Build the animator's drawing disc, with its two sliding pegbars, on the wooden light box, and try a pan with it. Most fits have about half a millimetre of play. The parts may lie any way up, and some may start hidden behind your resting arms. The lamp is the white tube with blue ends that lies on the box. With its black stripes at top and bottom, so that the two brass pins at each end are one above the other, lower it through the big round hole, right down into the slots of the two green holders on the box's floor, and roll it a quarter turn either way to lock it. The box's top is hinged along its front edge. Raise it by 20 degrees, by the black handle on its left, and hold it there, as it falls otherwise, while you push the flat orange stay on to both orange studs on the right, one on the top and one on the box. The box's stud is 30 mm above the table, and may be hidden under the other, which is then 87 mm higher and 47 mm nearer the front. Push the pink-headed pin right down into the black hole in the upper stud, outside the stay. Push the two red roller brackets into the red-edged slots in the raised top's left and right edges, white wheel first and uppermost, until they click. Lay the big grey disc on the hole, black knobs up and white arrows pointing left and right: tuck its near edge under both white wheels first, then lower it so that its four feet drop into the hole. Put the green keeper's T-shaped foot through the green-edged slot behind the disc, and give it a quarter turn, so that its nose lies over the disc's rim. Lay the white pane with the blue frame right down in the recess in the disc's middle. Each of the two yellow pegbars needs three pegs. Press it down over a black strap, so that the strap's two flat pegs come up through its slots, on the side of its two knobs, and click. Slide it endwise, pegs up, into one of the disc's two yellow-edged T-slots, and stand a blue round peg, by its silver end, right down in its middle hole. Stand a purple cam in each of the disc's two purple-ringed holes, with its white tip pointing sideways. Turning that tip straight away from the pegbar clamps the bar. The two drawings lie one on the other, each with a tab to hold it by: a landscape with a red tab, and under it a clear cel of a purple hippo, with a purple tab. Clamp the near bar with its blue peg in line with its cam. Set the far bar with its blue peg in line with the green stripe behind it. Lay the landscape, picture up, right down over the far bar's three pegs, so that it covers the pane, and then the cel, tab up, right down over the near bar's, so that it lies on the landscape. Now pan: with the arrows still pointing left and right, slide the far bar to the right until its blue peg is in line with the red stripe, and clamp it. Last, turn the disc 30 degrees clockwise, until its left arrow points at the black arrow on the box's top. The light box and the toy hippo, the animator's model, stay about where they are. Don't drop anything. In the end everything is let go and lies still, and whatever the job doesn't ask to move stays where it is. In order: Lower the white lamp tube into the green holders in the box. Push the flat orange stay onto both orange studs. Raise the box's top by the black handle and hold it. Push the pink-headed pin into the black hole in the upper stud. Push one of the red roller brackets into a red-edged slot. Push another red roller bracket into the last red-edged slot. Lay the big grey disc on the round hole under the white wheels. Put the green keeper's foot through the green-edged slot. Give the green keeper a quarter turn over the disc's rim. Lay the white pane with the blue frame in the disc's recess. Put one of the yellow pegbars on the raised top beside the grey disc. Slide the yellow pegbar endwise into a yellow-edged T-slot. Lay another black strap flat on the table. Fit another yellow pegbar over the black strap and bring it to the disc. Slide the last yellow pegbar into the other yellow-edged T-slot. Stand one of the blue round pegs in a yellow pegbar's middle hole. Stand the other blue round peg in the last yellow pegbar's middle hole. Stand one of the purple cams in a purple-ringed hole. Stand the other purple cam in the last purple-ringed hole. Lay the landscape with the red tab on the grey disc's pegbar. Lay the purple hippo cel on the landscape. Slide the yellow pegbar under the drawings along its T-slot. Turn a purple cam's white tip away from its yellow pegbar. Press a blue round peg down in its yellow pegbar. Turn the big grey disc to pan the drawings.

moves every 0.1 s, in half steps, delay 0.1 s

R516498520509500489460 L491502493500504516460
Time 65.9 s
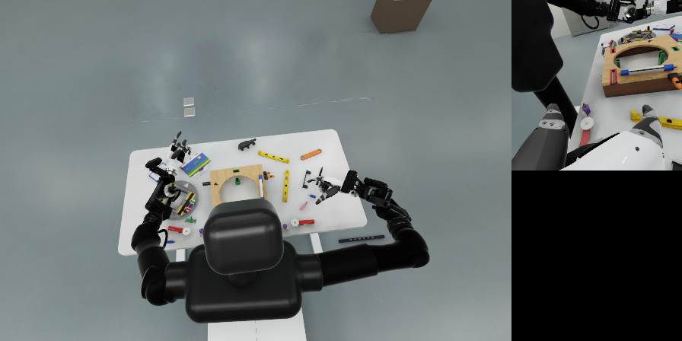C562 R559751355411532466476530592091e614698284 L419742418551437558461543581096e402740301

R531498540519502476460 L482504486500506530460
R536494551526502473465 L470500482501506536460
R538494549526500473481 L472500482503506537476
R538492551524502473493 L472500482503506537493
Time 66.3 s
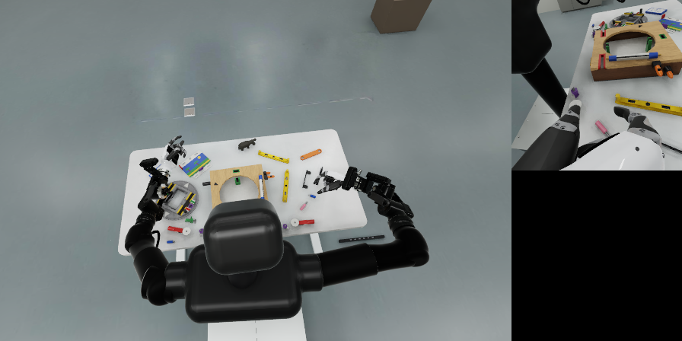C562 R565751362418549472480521596036e614698285 L416743415566449555456534583036e397737300

R534492551524502473500 L470500482501506536500
R534492549525500475500 L470500484501506536500
R534492549525500475500 L472498484501506536500
R534494551523502475500 L470500482501506536500
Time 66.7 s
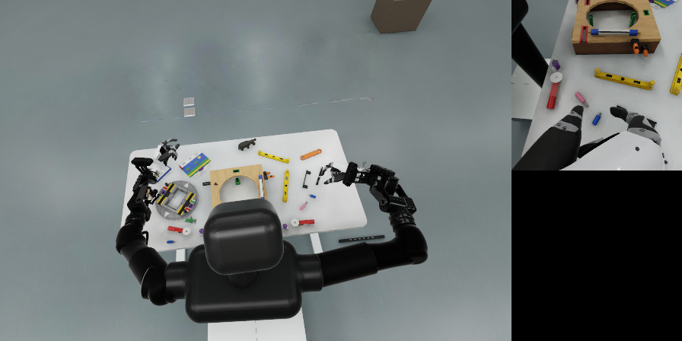C562 R572750372430569483484508598031e614697287 L412743411580468551453521586031e392732298

R534494551524502473500 L470498482503506537500
R534494549526500473500 L472498482501506536500
R534492549525500475500 L472498482501506536500
R534494549523502475500 L474498483503508537500
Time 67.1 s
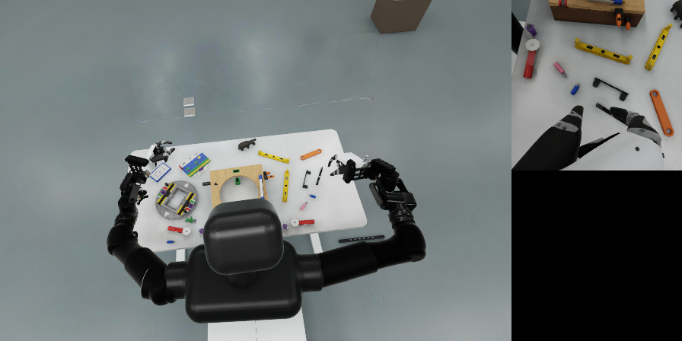C562 R580750381445584497485493599031e613698288 L407744408588491547454508588031e388726296

R532494550523502475500 L474498483501508536500
R532494550523500475500 L472498484501506536500
R532494549524500473500 L474496483503506537500
R523496537519500480500 L474498483503506537500
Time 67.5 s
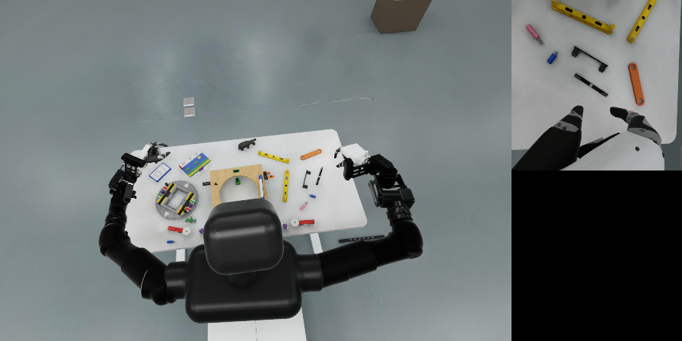C562 R588749392463592513483480596031e613699291 L402745404590515541459495591031e384720295

R515498526512500487500 L474498483501506536500
R514500520509502489500 L474498485501506536500
R510498517509500491500 L474496485504506535500
R507500511505500495500 L474496483504506535500
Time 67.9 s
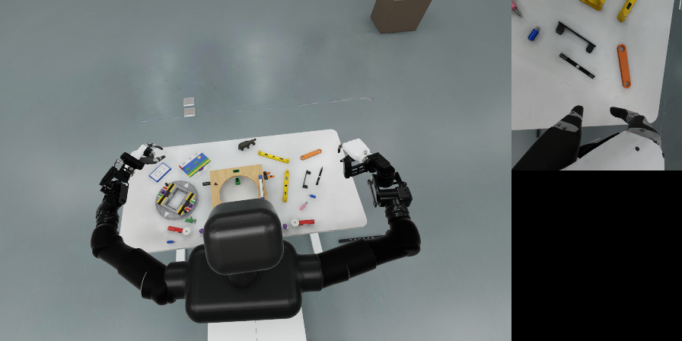C562 R592749397473594522481473594031e612700292 L398746400585538537466484593031e382715292

R505500509504500497500 L476498483501508536500
R503500508 L476498483501508536500
R503502504502500496500 L476496483503506537500
L476496483503506537500
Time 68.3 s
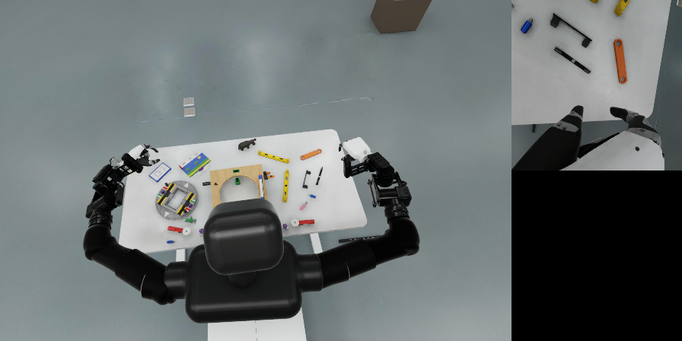C562 R593749399475594525481470594031e612701293 L393747396573559533477476594031e380709290

L476498483502506534500
L476498483502506534500
L476498483503508537500
L476498483503508537500
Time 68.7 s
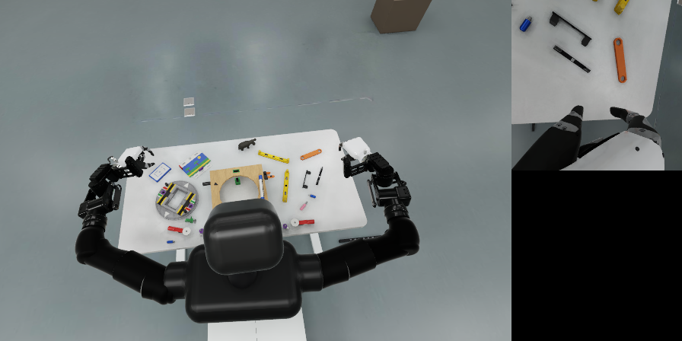C562 R593749399476594525480470593031e612701293 L389748393557577530489470595031e378705286

L476498483501506536500
L478498485502506533500
L483496488503506527500
L485500488501504522500
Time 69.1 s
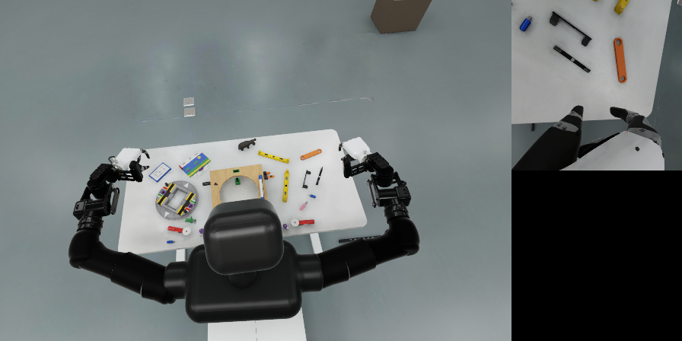C562 R593749399476594525480470593031e612701293 L385749389537588529502468595031e377701283

L493498493500502512500
L493498495501502508500
L491498495500502512500
L491498493502502514500
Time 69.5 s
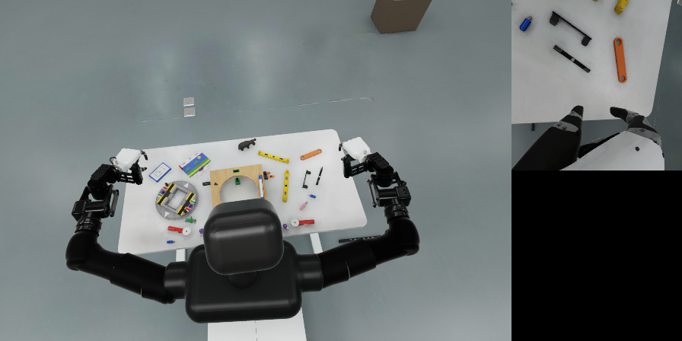C562 R593749399476594525480470593031e612701293 L383749388529592528507469595031e376700281

L491498493502502514500
L491500493500502514500
L494498497501502508500
hold
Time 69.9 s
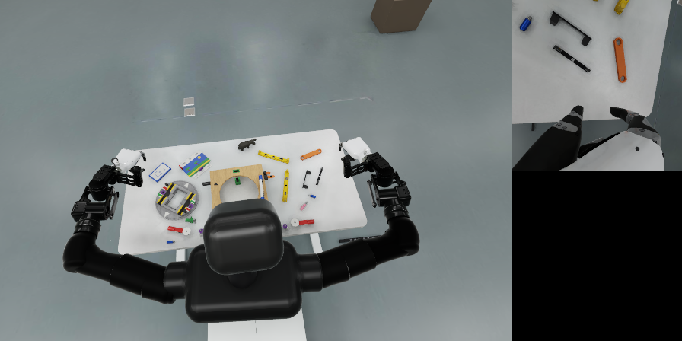C562 R593749399476594525480470593031e612701293 L381749386520594528512469594031e376699280

hold
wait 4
L529502496499508504491
L558506489497516506491
L551506493498514502500
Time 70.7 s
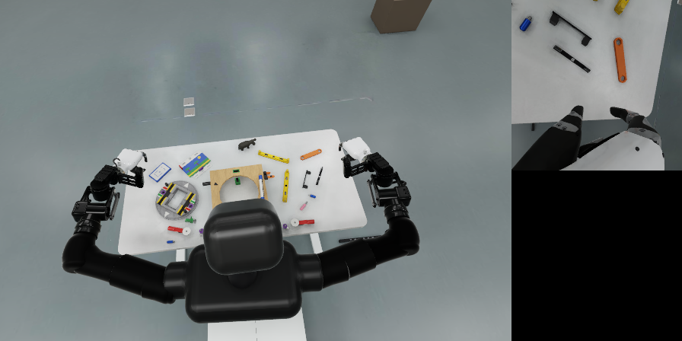C562 R593749399476594525480470593031e612701293 L385749386519594527516469594026e376698279

L547506492498512502500
L562510488497516506500
L574510485497520506500
L574510487498520504500
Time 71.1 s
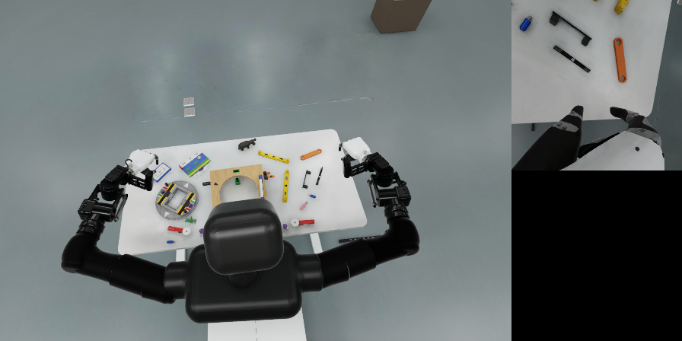C562 R593749399476594525480470593031e612701293 L396751383519595524528471592024e376698279

L574510487498520504500
L576510488497520506500
L576510488497520506500
L578510488498522504500
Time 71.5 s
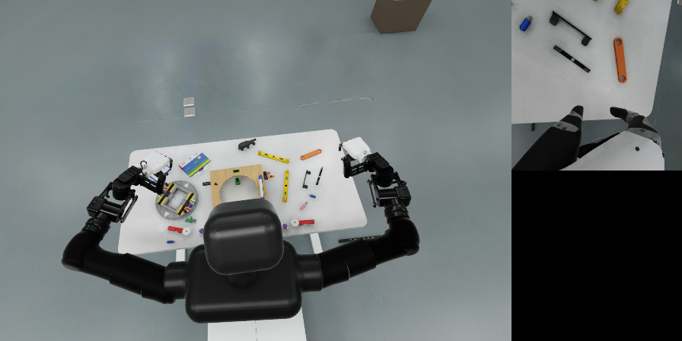C562 R593749399476594525480470593031e612701293 L411753381518596520541474587024e376698281

L576510486496522503500
L576510486495520505500
L578508488497520506500
L578508488498522504500
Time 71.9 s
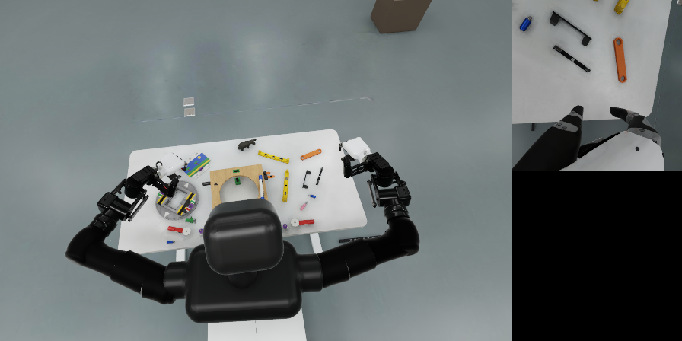C562 R593749399476594525480470593031e612701293 L425755378517597515554478581024e378699285

L576510486498522504500
L577510484497520506500
L578510486497520506500
L578508486498522504500
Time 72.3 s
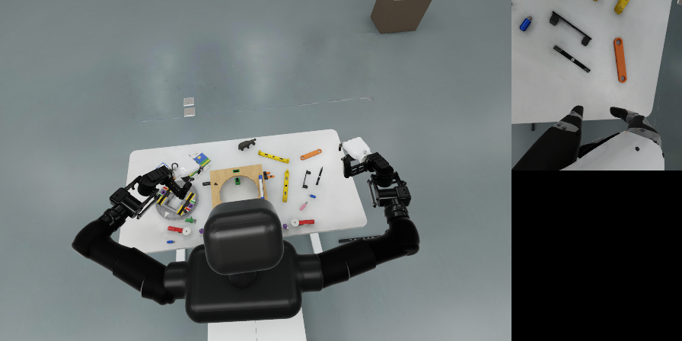C562 R593749399476594525480470593031e612701293 L440757375515598511566482573024e380700291

L578510486498522504500
L578510486497522506500
L579510484495522505500
L579508484495520505500
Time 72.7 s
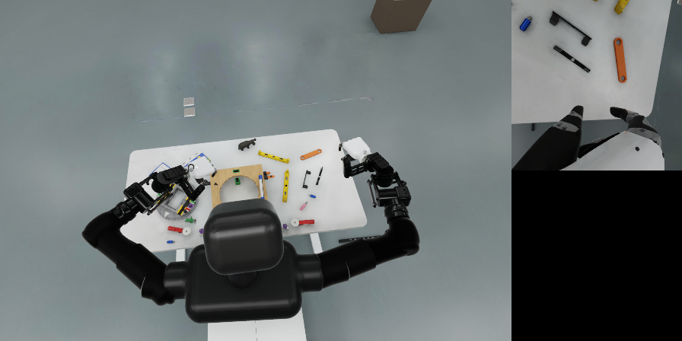C562 R593749399476594525480470593031e612701293 L455759372513599508576485563024e385701299

L576508486497520506500
L576508488499520506500
L574510487497520506500
L576510486498522504500
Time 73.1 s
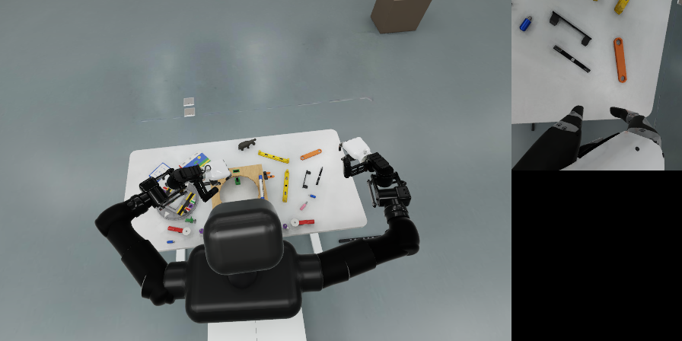C562 R593749399476594525480470593031e612701293 L469760370509599504585490552024e392702307

L576510486498522504500
L577510484497520506500
L576508486497520506500
L577508484497522506500
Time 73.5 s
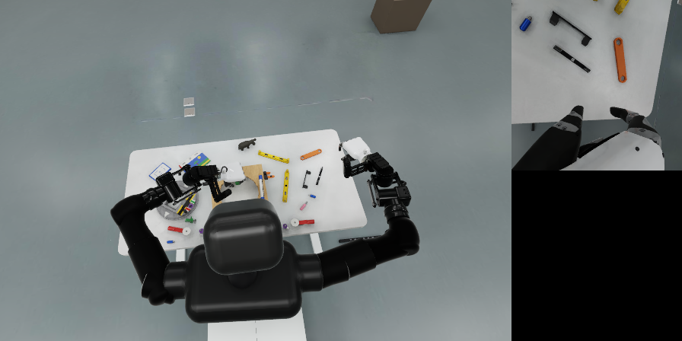C562 R593749399476594525480470593031e612701293 L484762367506600501592494539024e402702315

L576510486497520506500
L577510484497520506500
L572510485497520506500
L564508486498518504500
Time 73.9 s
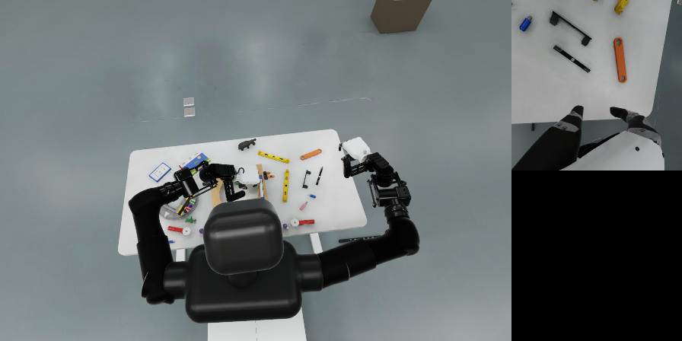C562 R593749399476594525480470593031e612701293 L498764364502600499597498526024e414702321

L554506489498514504500
L543504491499512504500
L533504492500508502500
L519510494
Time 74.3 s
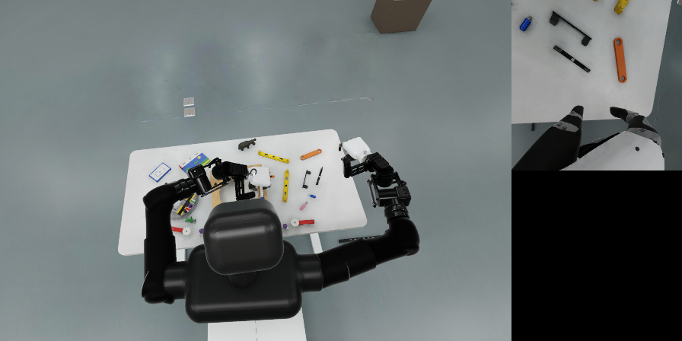C562 R593749399476594525480470593031e612701293 L508765362499600498599501517024e424702324

L506516497
L502520498
L502518498
L502516498e508498501
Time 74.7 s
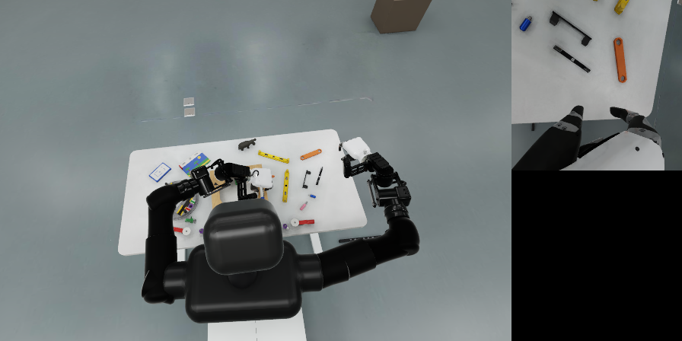C562 R593749399476594525480470593031e612701293 L509768362499600497599501516024e426703324

L502516498e508496501
L502514500
L504508499
L504504499
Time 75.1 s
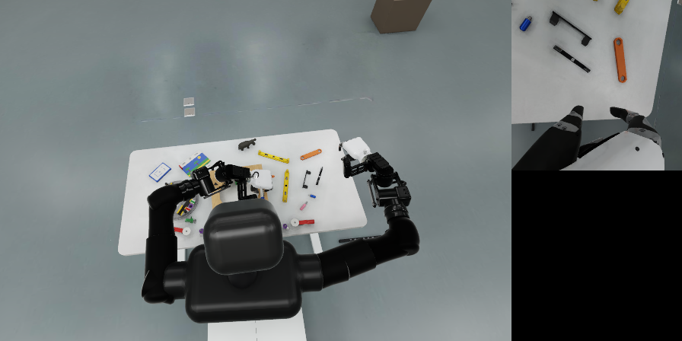C562 R593749399476594525480470593031e612701293 L509771362499600497599501516024e426703324

hold
hold
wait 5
L500506498
L500512498
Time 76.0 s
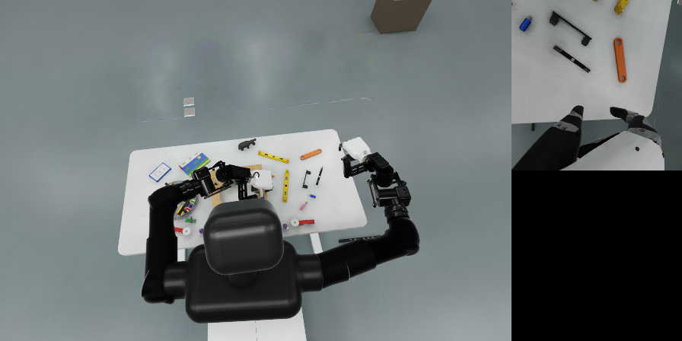C562 R593749399476594525480470593031e612701293 L509771362499600497599501516024e427704324

L500512498
L500512498
L500514500
L500514500
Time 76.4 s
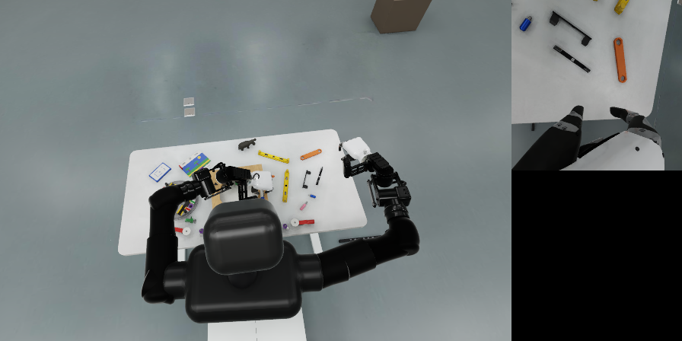C562 R593749399476594525480470593031e612701293 L510774362500600497599501516024e427705325

L500508500
L498506500
L498506500
L498506500
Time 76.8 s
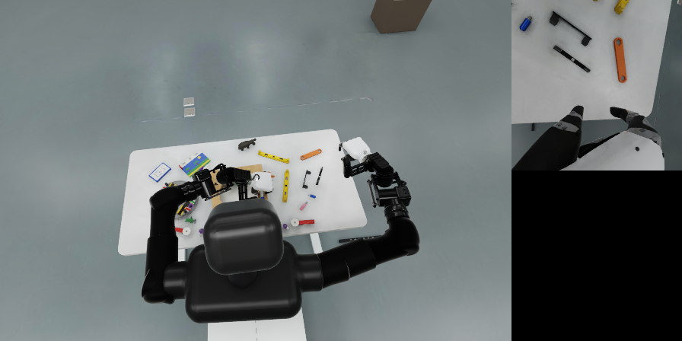C562 R593749399476594525480470593031e612701293 L510775362500600497599501516024e427706325

hold
hold
hold
hold
L500500500500500500478
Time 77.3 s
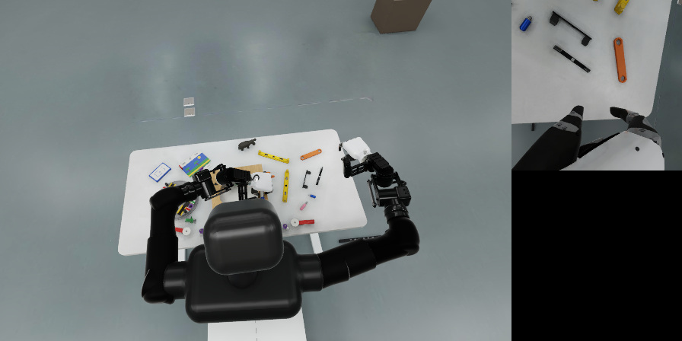C562 R593749399476594525480470593031e612701293 L509776362499600497599501516024e427706325

L500500500500500500478
L500500500500500500489
L500500500500500500489
L500500500500500500489
L500484500
L500470500
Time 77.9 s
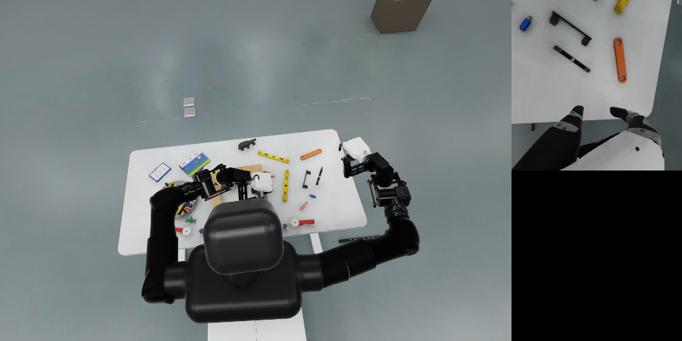C562 R593749399476594525480470593031e612701293 L509776362499600497599501516015e427706324

L502460500
L500460500
L500474500
L498490500
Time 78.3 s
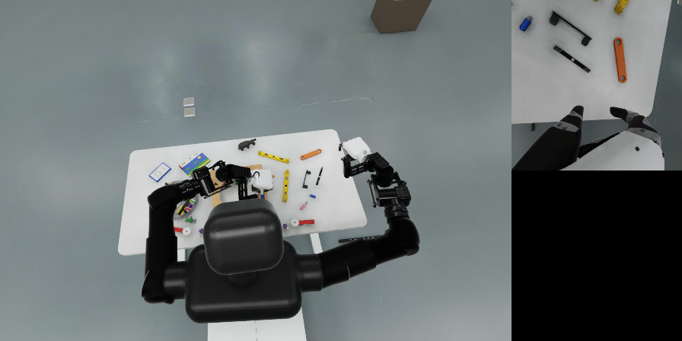C562 R593749399476594525480470593031e612701293 L510769362499600497599501516015e426703324

hold
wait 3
L488488496501500494490
L478476495502498486490
L458486497503496476490
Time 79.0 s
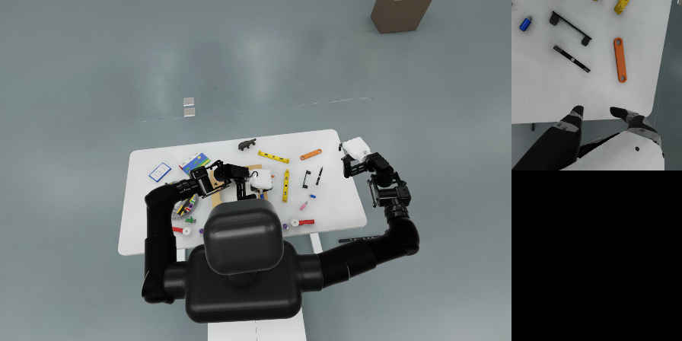C562 R593749399476594525480470593031e612701293 L508767361502600498599498516015e423703323

L444504495504494468490
L434514496502492466490
L434514494500492466490
L434514494502492466490
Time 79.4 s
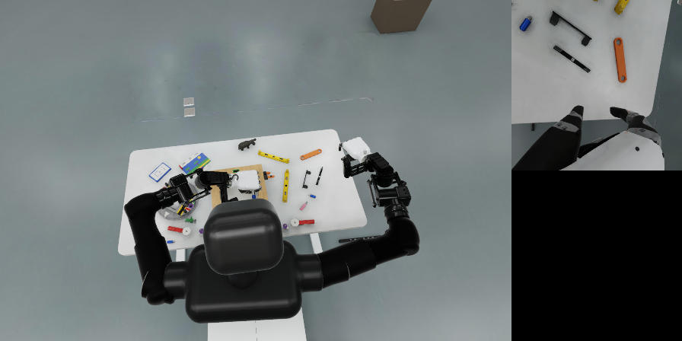C562 R593749399476594525480470593031e612701293 L499766360526597501595475518015e406708317

L437514490502492468490
L461512493500494482490
L466514496500496486490
L471508494503498480490
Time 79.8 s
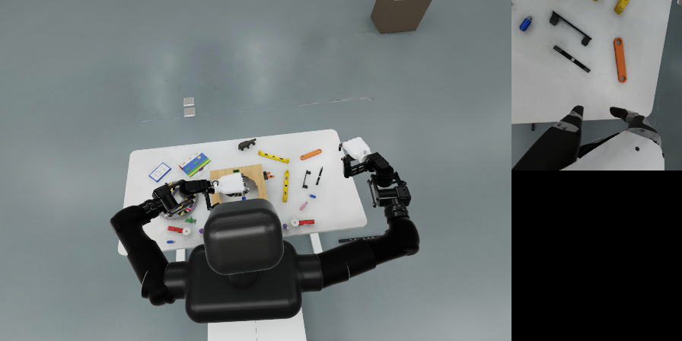C562 R593749399476594525480470593031e612701293 L489768358543590504588457521015e395714309

L464516497500494484490
L478510499499496490490
L490514501
L498516502
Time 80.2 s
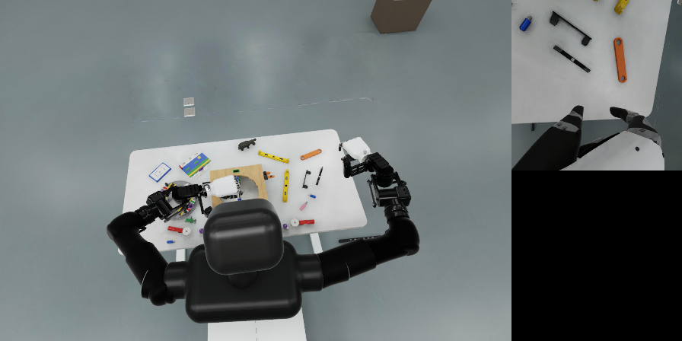C562 R593749399476594525480470593031e612701293 L484769357552585505583448522015e392718305

L502518500
L502516500
L500516500
L500518498
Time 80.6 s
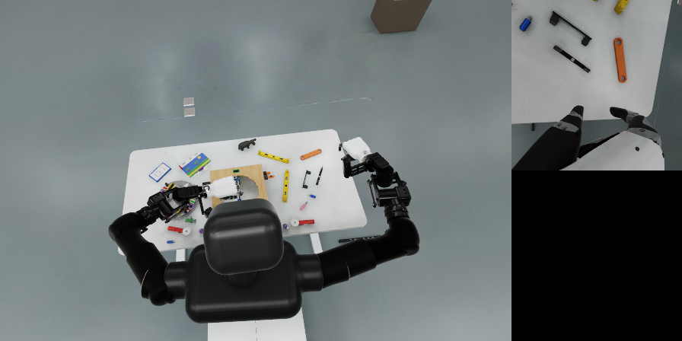C562 R593749399476594525480470593031e612701293 L484772358552585505582448523015e393719305

L502514498
L502508498
hold
hold
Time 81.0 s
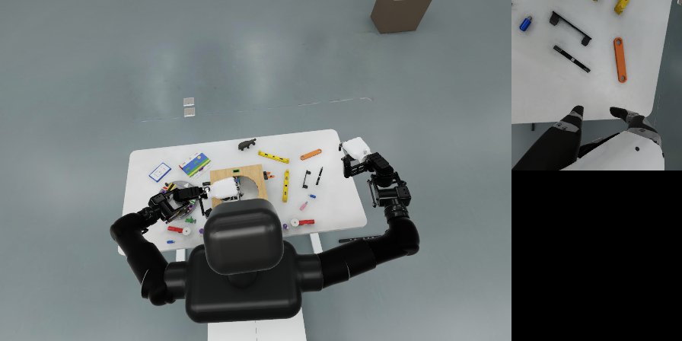C562 R593749399476594525480470593031e612701293 L484774357552585505583448522015e393721305

hold
L500502502502500500490
L502502502
L502506500
L500510500
L500512500
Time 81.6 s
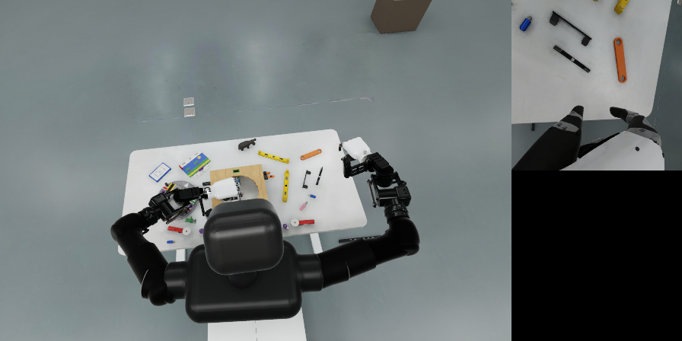C562 R593749399476594525480470593031e612701293 L484775358552585506583448522015e393721305

L500512500
L500512500
L500512500
L500514498
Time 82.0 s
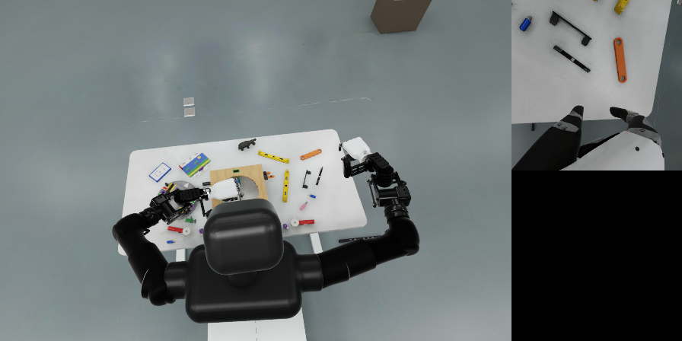C562 R593749399476594525480470593031e612701293 L484777358552585506582448522015e394722305

L498516498e501516494
L496518499e501518492
L496518499
L498512500
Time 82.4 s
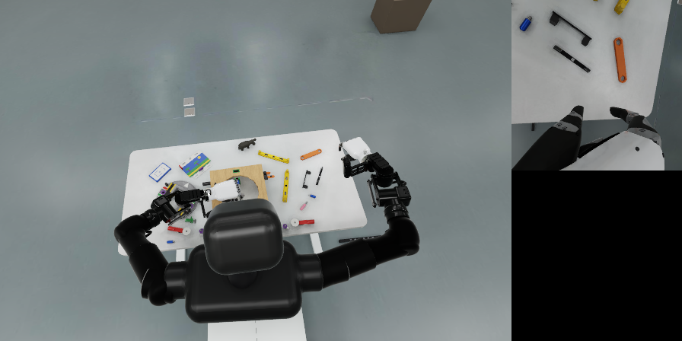C562 R593749399476594525480470593031e612701293 L484780358552585506582448522015e395725305

L500508500
L500506500
L500506500
L498504500
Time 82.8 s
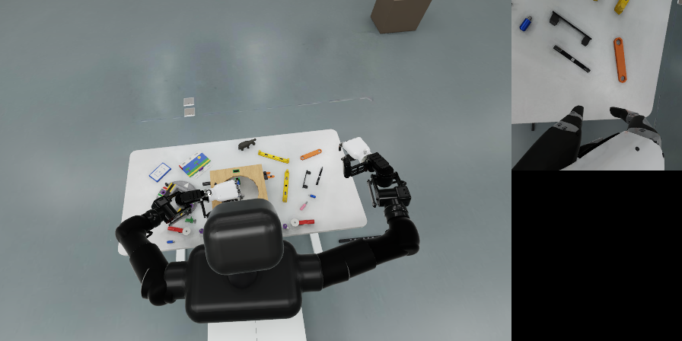C562 R593749399476594525480470593031e612701293 L484781358552585506582448522015e395726305

L498504498
L498504498
L498504498
L498504498
L498504498
L498504498
hold
L498504500498500512490
L500502500497500520490
L498502498497500524490
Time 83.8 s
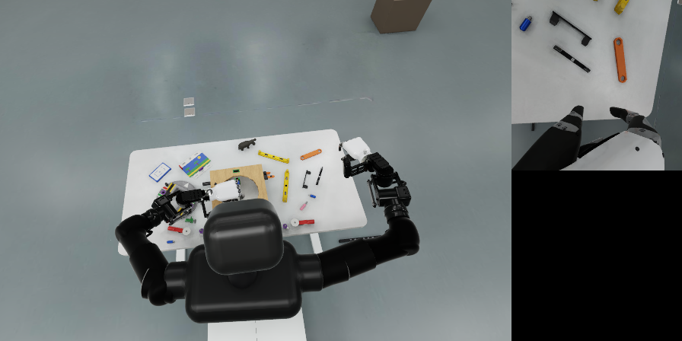C562 R593749399476594525480470593031e612701293 L484781358548587506585452522015e395724306

L498502498497500526490
L498500498497500526490
L498500500497502526490
L498500500497502526490
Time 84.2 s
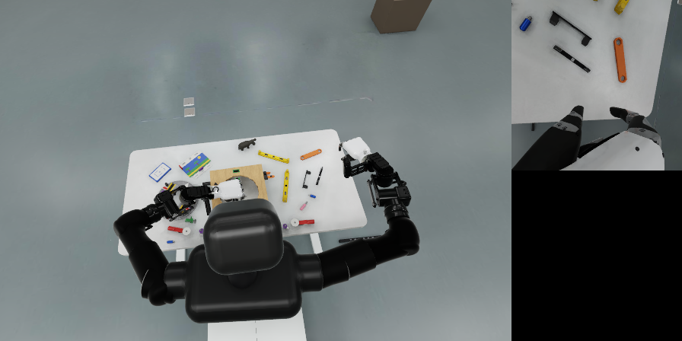C562 R593749399476594525480470593031e612701293 L485781358532595503592468524015e396719309

L498500500499500524490
L500500500499500524490
L500500500497500526490
L500500500497500526490
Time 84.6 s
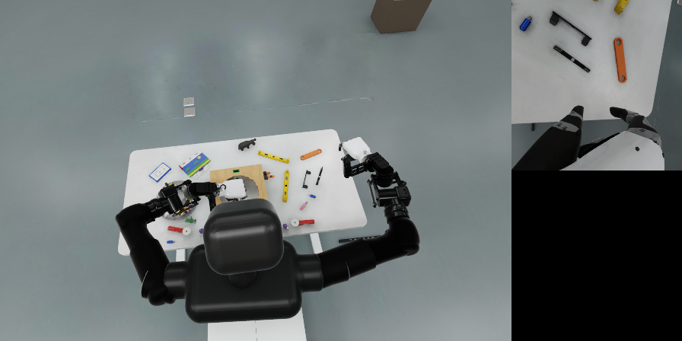C562 R593749399476594525480470593031e612701293 L485782358515599501596485524015e399714312

L498500500497502526490
L498500500497502526490
L500500500496500528490
L500500500496500528490
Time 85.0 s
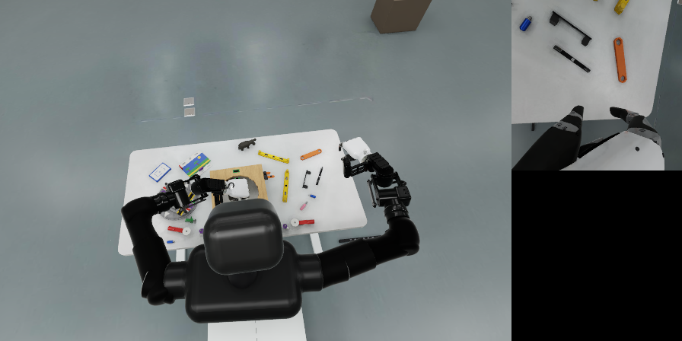C562 R593749399476594525480470593031e612701293 L484782358497600498597504524015e405709317

L500500500496500528490
L500500500496500528490
L500500500494500529490
L500500500494502529490
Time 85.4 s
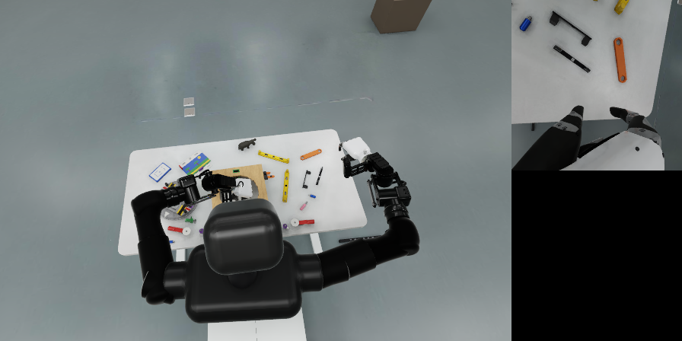C562 R593749399476594525480470593031e612701293 L484782358477597495594524524015e415705321

L500500500496502528490
L500500502496500528490
L500500500496500530490
L500500500496500530490
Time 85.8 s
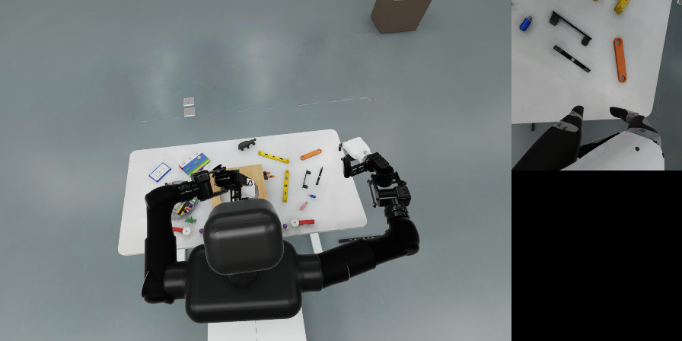C562 R593749399476594525480470593031e612701293 L484783358458590491587543523015e427701324

L500500500496502528490
L500500502500502516490e548482500
L502500500501500506490e520486499
hold
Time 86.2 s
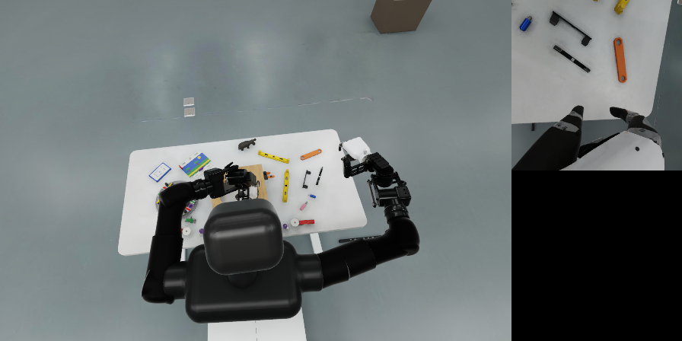C562 R593749399476594525480470593031e612701293 L484783358445583490580555522015e437698325

hold
hold
hold
L500500500500500500524
L500500500500500500524
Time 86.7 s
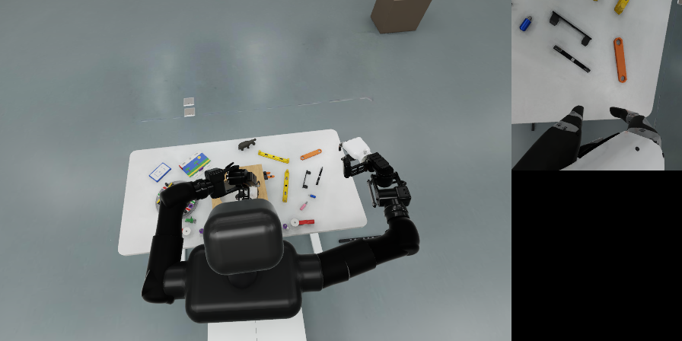C562 R593749399476594525480470593031e612701293 L484783358445583490580556522016e438698325

L500498500500500500515
L500498500500500500505
hold
Le506488499
